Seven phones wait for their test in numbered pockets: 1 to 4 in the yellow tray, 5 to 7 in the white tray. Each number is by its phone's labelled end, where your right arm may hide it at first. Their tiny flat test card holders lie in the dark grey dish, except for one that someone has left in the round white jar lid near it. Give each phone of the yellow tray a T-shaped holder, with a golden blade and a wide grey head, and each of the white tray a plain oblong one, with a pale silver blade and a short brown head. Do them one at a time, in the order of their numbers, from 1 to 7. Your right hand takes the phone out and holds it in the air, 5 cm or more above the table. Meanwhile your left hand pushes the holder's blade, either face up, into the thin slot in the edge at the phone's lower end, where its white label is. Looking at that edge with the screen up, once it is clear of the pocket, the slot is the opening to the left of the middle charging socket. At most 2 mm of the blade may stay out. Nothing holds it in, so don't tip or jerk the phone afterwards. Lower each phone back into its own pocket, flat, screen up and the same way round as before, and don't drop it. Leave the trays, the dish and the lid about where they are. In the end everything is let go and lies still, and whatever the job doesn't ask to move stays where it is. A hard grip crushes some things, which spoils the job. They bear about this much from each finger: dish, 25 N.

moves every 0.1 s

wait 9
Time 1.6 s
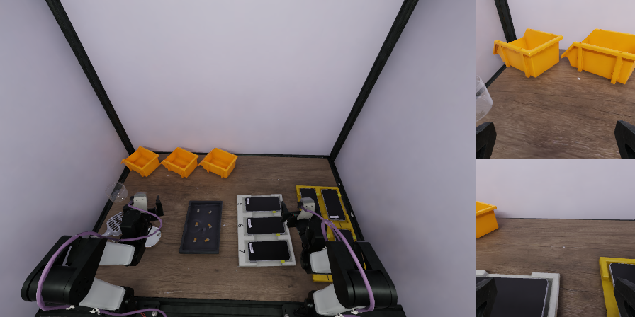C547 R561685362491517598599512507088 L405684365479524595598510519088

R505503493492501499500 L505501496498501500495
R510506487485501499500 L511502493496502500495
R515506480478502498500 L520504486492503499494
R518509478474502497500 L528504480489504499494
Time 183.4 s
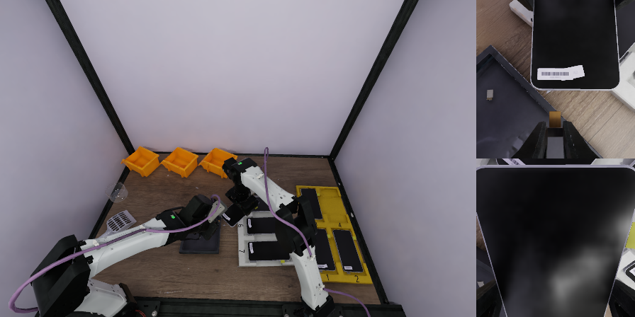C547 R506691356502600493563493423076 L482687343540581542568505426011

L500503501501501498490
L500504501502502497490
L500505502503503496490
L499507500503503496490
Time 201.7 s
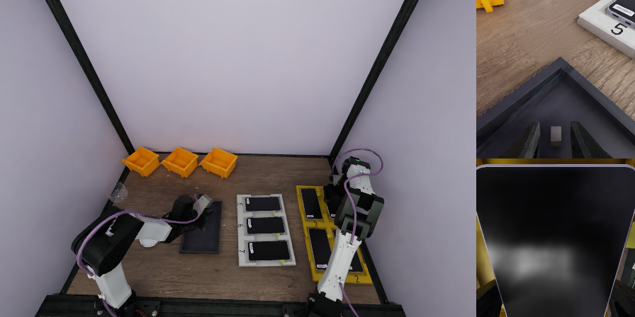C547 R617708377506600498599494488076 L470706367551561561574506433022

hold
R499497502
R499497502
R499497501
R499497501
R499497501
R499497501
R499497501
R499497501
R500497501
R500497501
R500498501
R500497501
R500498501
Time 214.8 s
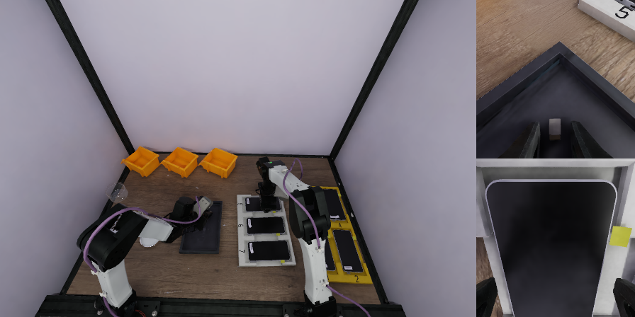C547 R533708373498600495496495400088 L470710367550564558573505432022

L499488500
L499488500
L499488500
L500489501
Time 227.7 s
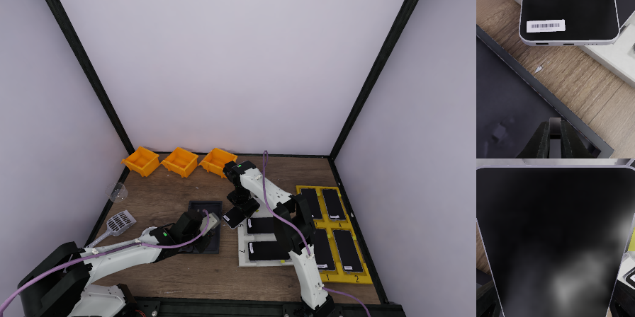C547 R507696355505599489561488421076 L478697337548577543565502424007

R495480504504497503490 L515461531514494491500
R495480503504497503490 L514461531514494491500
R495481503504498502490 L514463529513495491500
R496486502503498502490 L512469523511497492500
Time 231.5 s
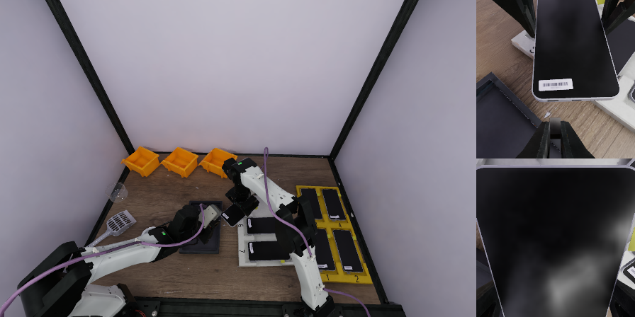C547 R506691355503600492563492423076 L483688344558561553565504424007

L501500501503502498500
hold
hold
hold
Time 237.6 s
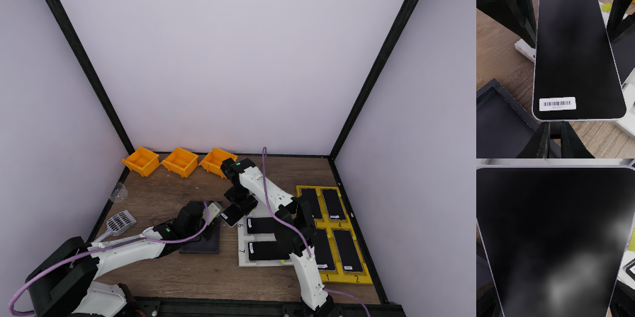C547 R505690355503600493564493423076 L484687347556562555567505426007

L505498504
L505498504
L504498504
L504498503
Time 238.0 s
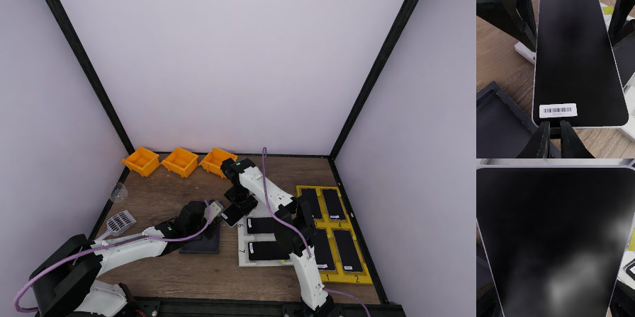C547 R505691355504600493564493423076 L485688348556562555567505426007

L503498502
L503498502
L503497502
L502498502
L502498502
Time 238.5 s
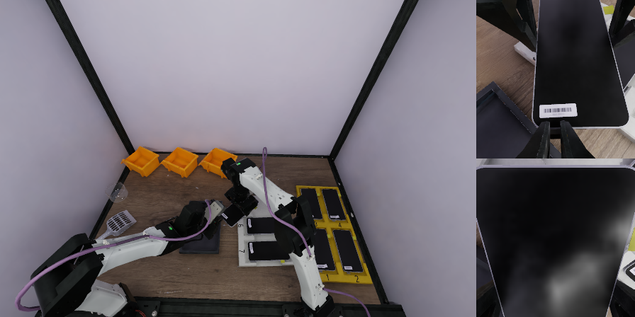C547 R505691356504600493564492423076 L486688349556562555567505426007

L502497501
L502497501
L501497501
L501498501
L501498501
L501498501
L501498501
L501498501
L501498501
L501498501
L501498501
hold
L501498500
L501498500
L501498501
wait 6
L501499500501500499514
L501499500501500499512
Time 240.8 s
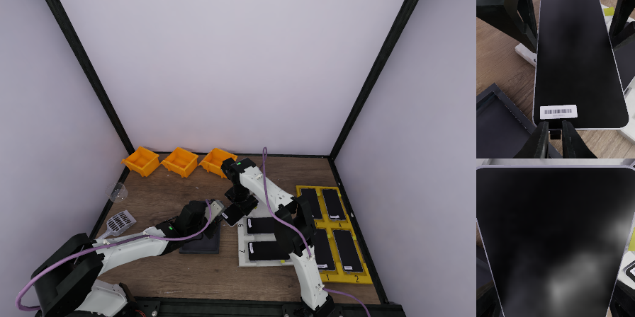C547 R505691356503600493564493423076 L486687349556561556567505426014

L501499500500500499509
L498506496
R505500503 L493515492495500504500
R506500504502500498490 L492518491494500505500
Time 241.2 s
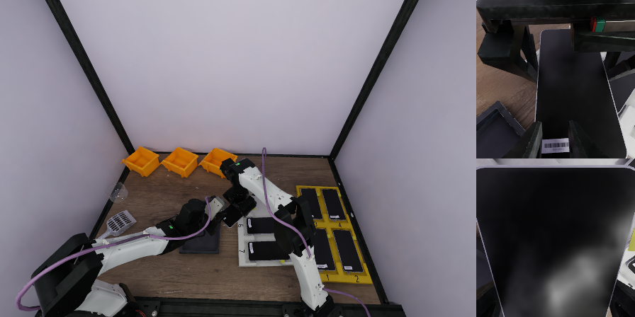C547 R504690355501600492564493424076 L488683351559556558568506426019

R506500504 L491518490494500505500
R506500503 L490517489495500505500
R506500502 L489514488496500504500
R505500501 L488512487496500503500
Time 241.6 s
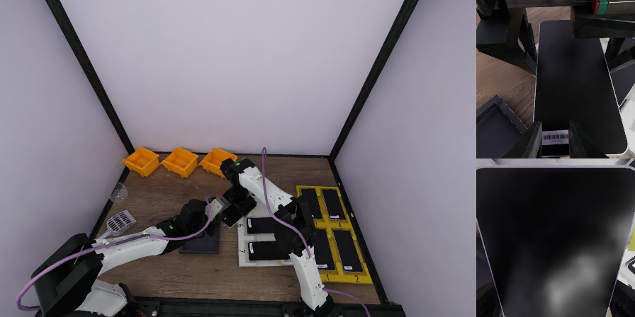C547 R504690355502600492564493424076 L487685350558559557567505426019

R504500500 L486510486497500503500
R503500499 L488507488497500502500
R503500499 L488506489
R502500499 L489508489498500502500
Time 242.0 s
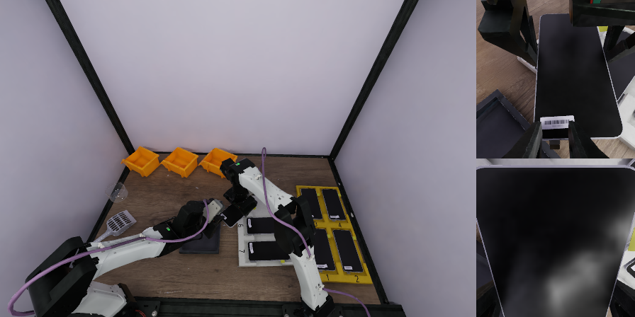C547 R504691355503600493564492424076 L486684348558559557567505426019

R502500499 L489510490497500502500
L490510491497500502500
L492508493498500502500
R501498500 L492508493498500502500
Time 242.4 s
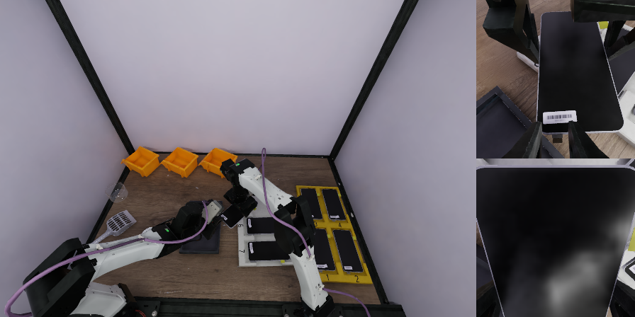C547 R505691355504600492565492424076 L485685348557559557567505426019

R500497500 L492508493498500502500
R500498500 L493507494
L496504497
L498503498
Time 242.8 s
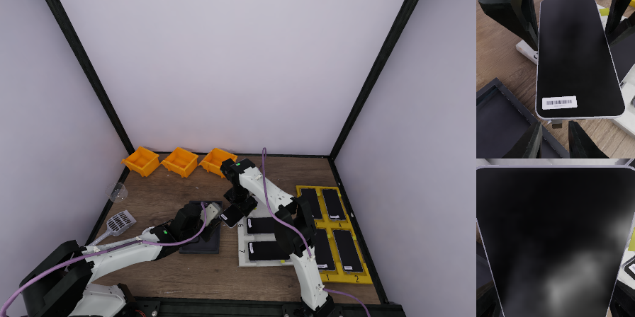C547 R505690354503600493565492424076 L483686346557561556567505426019

L500501499
L500501500
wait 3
L500500499
L499500498
L497500497
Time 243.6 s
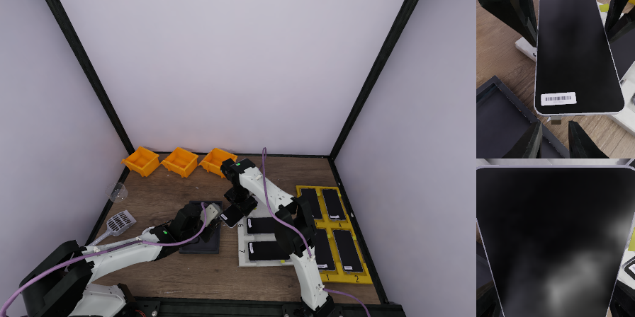C547 R505690355503600493565492424076 L483687346557561555567505426019

L495499496
L496501497500500500481
L498503498500500500481
L500508499500500500490
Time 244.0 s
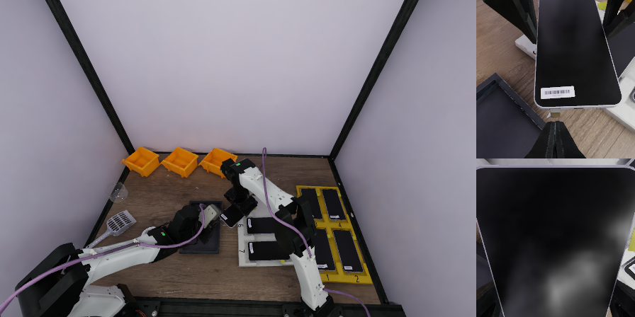C547 R505690355503600493565492424076 L482687344557561555567505426000

L501510500
L502509502
L504507505
L505505506
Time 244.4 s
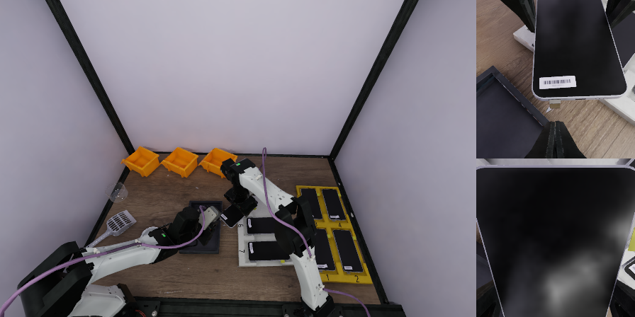C547 R505690355503600493565492424076 L481690344556562554567505426000

L505503505
L504502504
L503501504
L502501504
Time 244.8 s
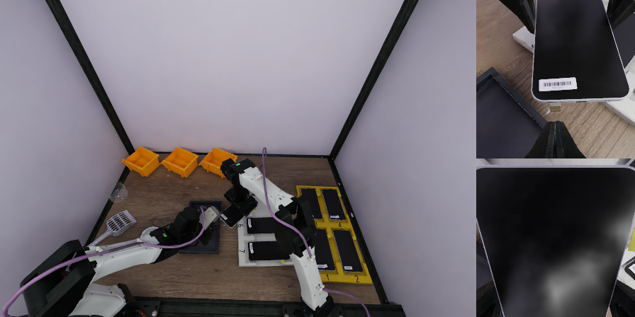C547 R505690355503600493565492424076 L482690344556562555567505426000

L502501504
L502502504
L502501503
L501500502
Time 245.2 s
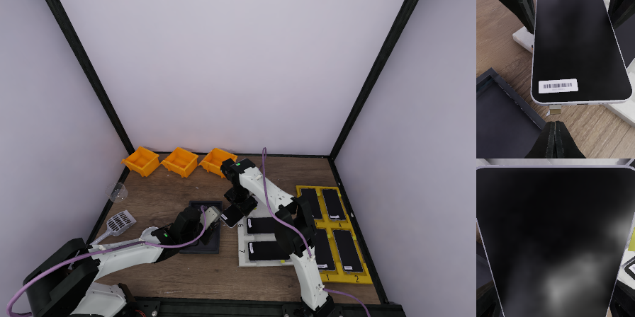C547 R505690355503600493565492424076 L482691345557561555567505426000

hold
hold
hold
hold
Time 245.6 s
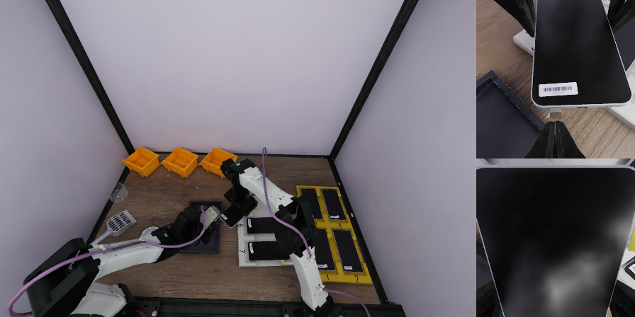C547 R505690355503600493565492424076 L483690345557561555567505426000

hold
R497500498
R495500497500498500490
R493500496
R492500495
R492500495500498500490
R492500495
R493500495
R494500496
R494500496
R494500496
R494500496
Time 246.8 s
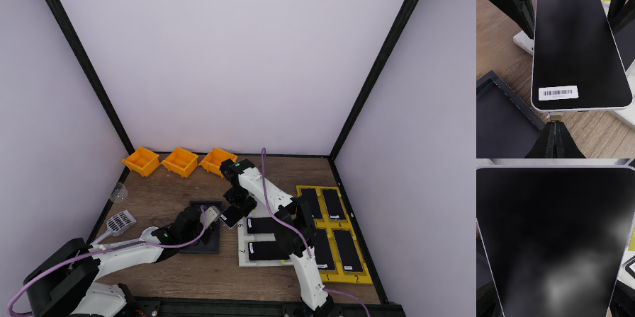C547 R504690354503600493565493425076 L483690345557561555567505426000

R495500497
R496500497
R497500498
hold
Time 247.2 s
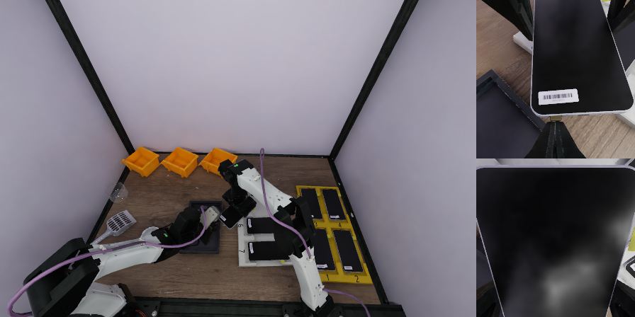C547 R503690354504600494566493425076 L483691345557561555567505426000

hold
L500500500500500500507
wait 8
R507503506500505501490 L493501497500493499500
R516505512500512501490 L485502493500487499500
R526509518500519501490 L477505502500480498519
R537511525501524500490 L474503514501475497519
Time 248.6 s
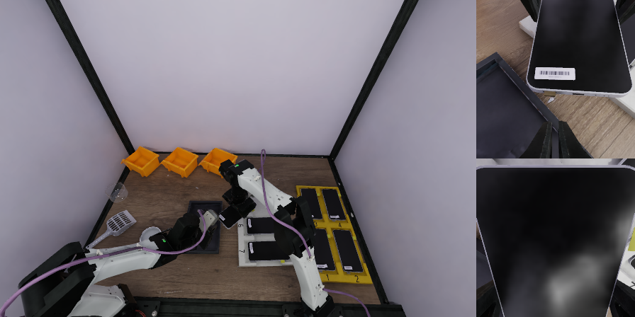C547 R504692354501600492560493420076 L479693342551563559573504432011

R546512531502528499490 L472503530502472497514
R548511534503530499490 L472505537503470497500
R545510533503530499490 L470509541502470497500
R543511531503529499490 L469507543503469497500
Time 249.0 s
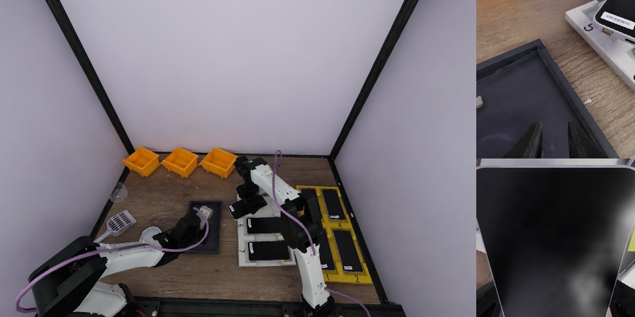C547 R513694361499600492540493409076 L472697348537563568586504449018

R543513530503529498490 L471501544505469496500
R545516529502529498490 L474496547506470495500
R543520526501528497490 L478492547507471495500
R539523523500525497490 L480490544508473495500
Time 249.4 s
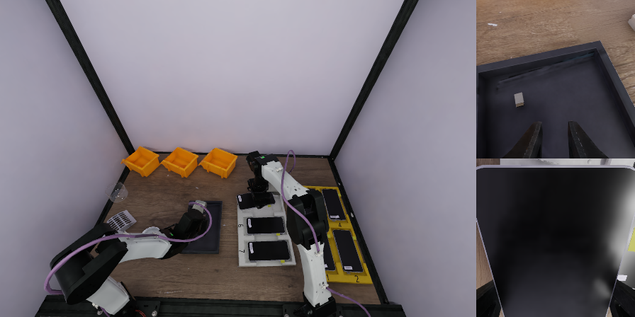C547 R523695370495600497512498401076 L462703358516564575597504477018

R534525518499521497490 L483490537507477496500
R526528512498515496490 L486494529506482497500
R521528509498510496490 L489496523505485498500
R518528506498506496490 L491498519504488499500
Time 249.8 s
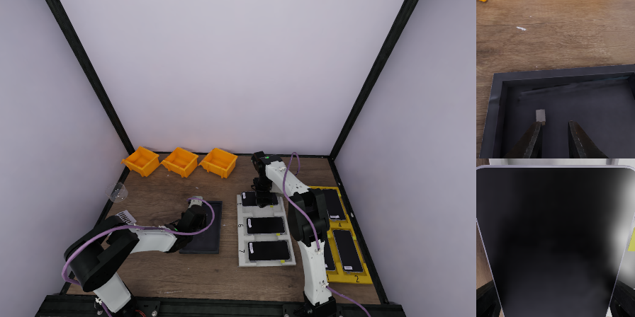C547 R526699373494600497500497400076 L458704364504563578600503492018

R518527505498504496490 L493497517503490499500
R518525505498504496490 L494496516503492499500
R518521505499503496490 L495494515504493499500
R518521505499503496490 L496497512503495500500
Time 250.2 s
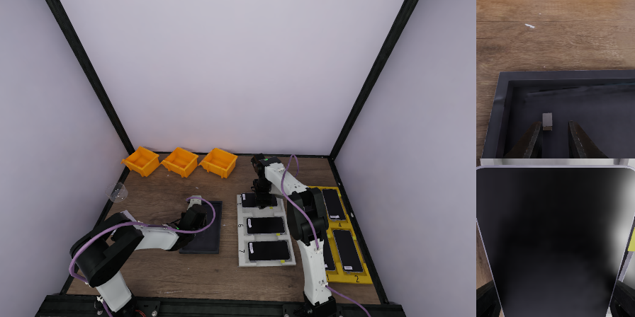C547 R526702373494600497500497400076 L457706365501563578600503496018

R518522504499503496490 L497499511502496501500
R518521504499503496490 L498499510502496501500
R518519504499503496490 L498497511502496501500
R518517504498503496490 L499494511503496500500
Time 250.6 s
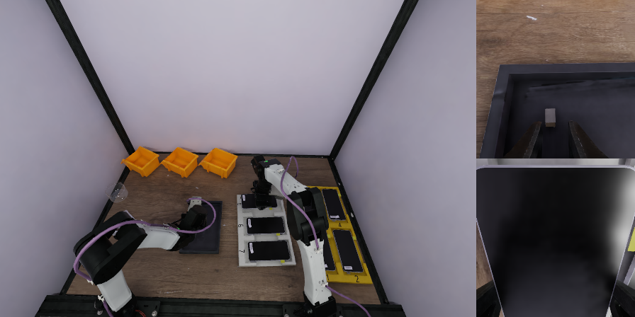C547 R526704373494600498500498400076 L457708365500564576600504497018

R518515503498503496490 L499492512503497500500
R518515503498503496490 L499492511503497500500
R518514503498503496490 L499492511503497500500
R518513503498503496490 L499492511503497500500
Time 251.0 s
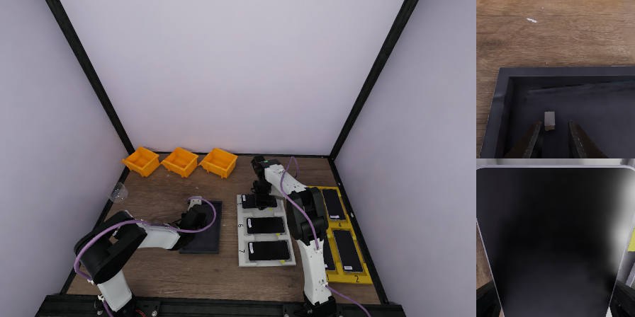C547 R527705374494600497499497400076 L457707366499564577600504498018

R517513502498503496490 L499493509503497500500
R513509501499502496490 L498497505
R507504500 L498500501
hold
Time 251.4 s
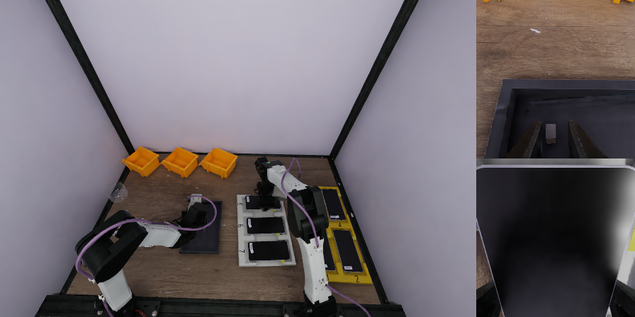C547 R531709374497600495496495400076 L456706367497562578600504500018

R498498501
R498498500
R498498500
R498498500
R499498500
R499498500
R499498500
R499498500
R499498500
R499498500
R499498500
R499498501
R499498501
R499498501
R499498501
R499500500
R499502500499500500490
R499505499
R500507498
R499509499498500499490
R500511497
R500512497497500499490
R500513497497500499490
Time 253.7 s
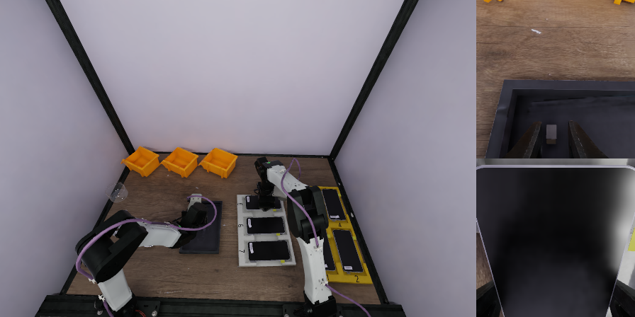C547 R531709374498600495496495400076 L456706367497562578600504500018

R500514496496500499490
R500513497496500499490
R500511497497500499490
R499508499
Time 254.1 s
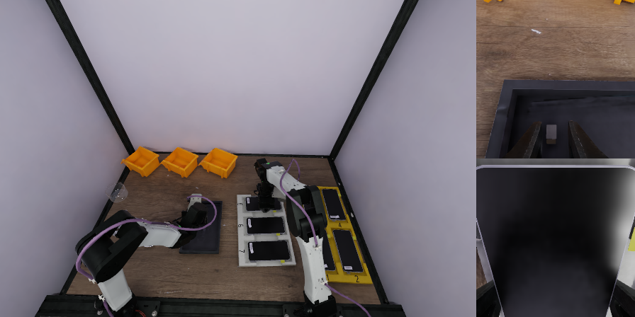C547 R532711374499600494496494400076 L456706367497562578600504500018

R499506500
R499505500
R499506500
R499505500
R499504500
R499502501
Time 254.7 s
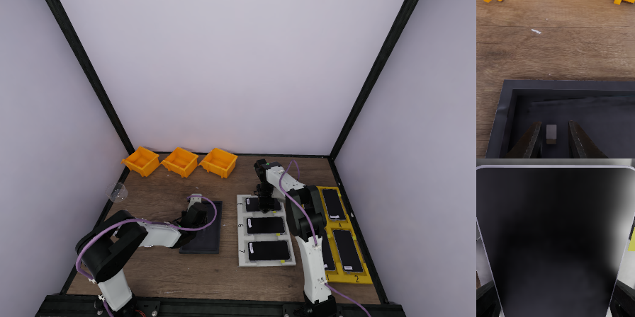C547 R532712373499600493496493400076 L456706367497562578600504500018

hold
hold
R499501500500500500514 L500502500
R500501500500500500513 L499504499
R500489499500500500512 L499505498499500501500
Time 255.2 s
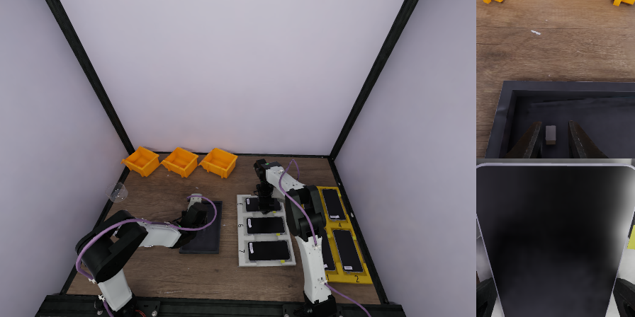C547 R531712373499600493496493400087 L456706368498562579600504500018

R500477500 L499508497
R502468493 L498510496497500502500
R503464483 L498512496497500502500
R505472465500500500500 L498511496497500502500
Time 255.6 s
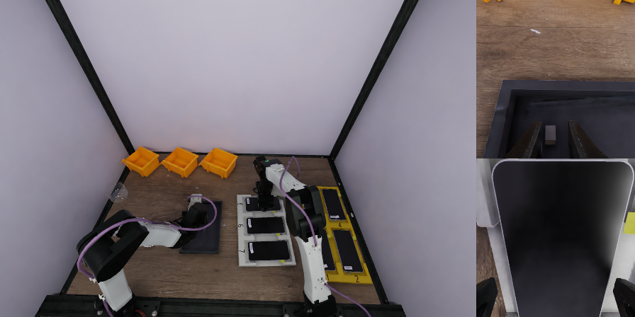C547 R531708374499600494496494400088 L456706367497562578600504500018

R506474452 L498511496497500502500
R506478447502501502500 L498510496497500502500
R504482455505501503500 L498509496497500502500
R502488464506501503500 L498509496497500502500
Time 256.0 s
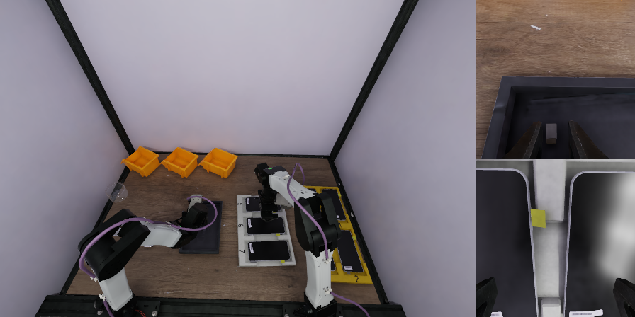C547 R532703358499600493497493400088 L456707367497562578600504500018

R502493467505501503500 L498508496497500502500
R501495476504501503500 L498509496497500502500
R501500482503501503500 L498509496497500502500
R501504487503501502500 L498509496497500502500
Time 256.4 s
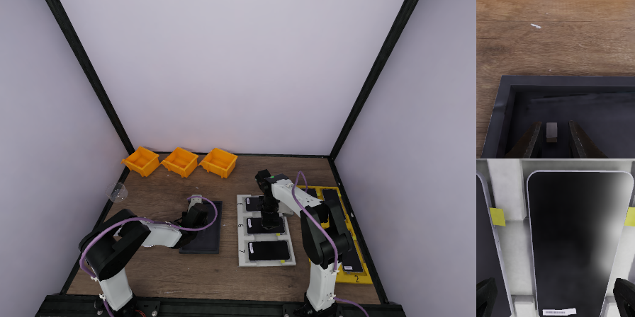C547 R532703351498600495496495400088 L456708367497563578600505500018

R501507487502501502500 L498508497
R501506487 L499506497
R501502490502501502500 L499504498
R501500494503501502500 L499503498
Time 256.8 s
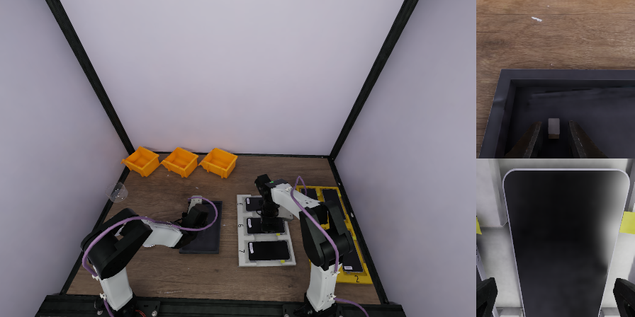C547 R532706349498600495496495400088 L456710367496564577600506501018

R501501495502500502500 L499502499
R501503494 L499502499
R502501494 L500502499
R502500493 L500502499
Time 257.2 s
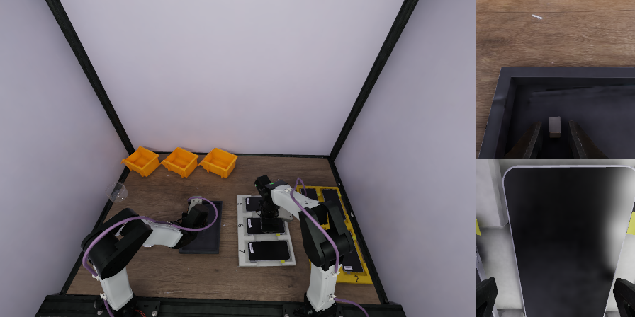C547 R532708349498600496496496400088 L456710367496564576600506501018

R502499493 L500502499499500501500
R502499492 L499503499
R503499492 L499502499
R503499491 L499502500
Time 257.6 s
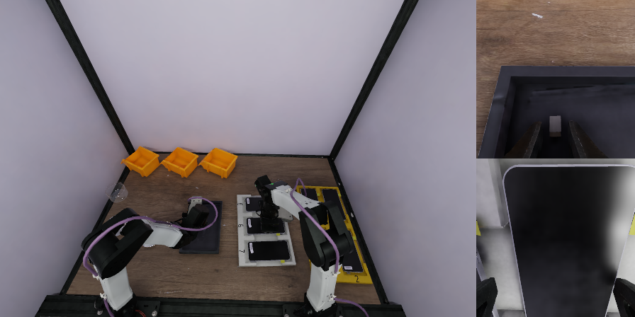C547 R532708349498600496496496400088 L456710366495565576600506501018

R502498493 L499502499
R501495496 L500502499
R500495499 L500502499
R500498499
